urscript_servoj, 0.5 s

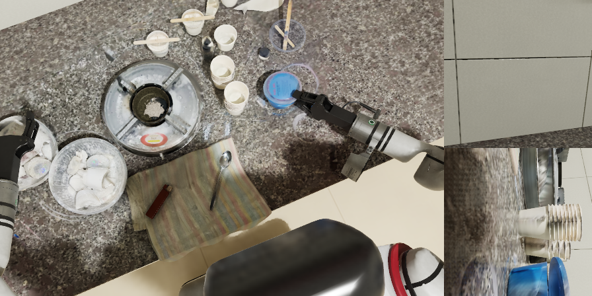R joints 5 91 -141 -43 -158 61 114, 385 -247 59, 81 57 -17, 14 10 98, 14. L joints -11 -119 48 86 111 57 -120, 515 330 198, 93 -26 -27, -26 -97 3, 63. Camera 128 54 954, 23 -10 -97, -39 -92 0
servoj([0.0914, 1.5864, -2.4639, -0.7484, -2.7579, 1.0672, 1.9971]) # right
rq_move(200) # right
servoj([-0.1903, -2.0716, 0.8412, 1.5070, 1.9420, 0.9912, -2.0866]) # left
rq_move(0) # left

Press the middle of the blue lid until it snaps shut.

servoj([-0.0126, 1.3540, -2.4550, -1.1872, -2.7349, 0.7538, 1.9840]) # right
rq_move(255) # right
